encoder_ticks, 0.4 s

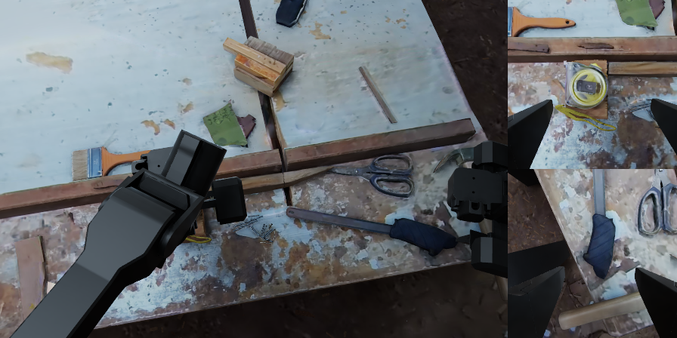R joints -3 97 84 -74 -9 -74, 314 -296 151, 6 16 -98, 95 -31 1, 63. L joints -31 102 85 -52 -15 -34, 374 136 151, 44 4 -90, 9 -100 1, 86. Camera 161 42 748, 40 -3 -91, -8 -100 0
2019,3146,2999,1203,1940,1203,63,1695,3204,3014,1459,1877,1666,86

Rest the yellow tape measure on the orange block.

done
